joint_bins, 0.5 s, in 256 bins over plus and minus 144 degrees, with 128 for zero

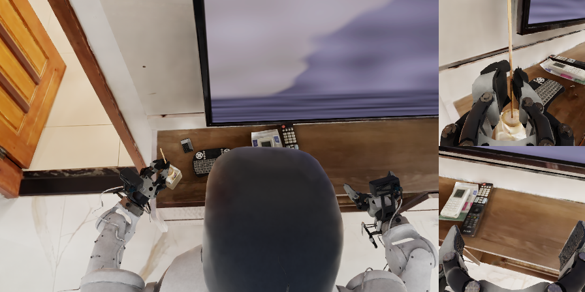R joints -118 -80 124 -125 -61 -35 21, 360 -352 197, 93 25 -25, 27 -96 3, 120. L joints 94 -67 -84 -78 84 -33 45, 422 223 146, 77 -60 23, -61 -79 0, 3. Camera -15 34 1248, 41 2 -91, 1 -100 -2

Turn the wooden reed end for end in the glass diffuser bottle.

128 128 128 128 128 128 128 255 127 128 129 131 129 128 130 0
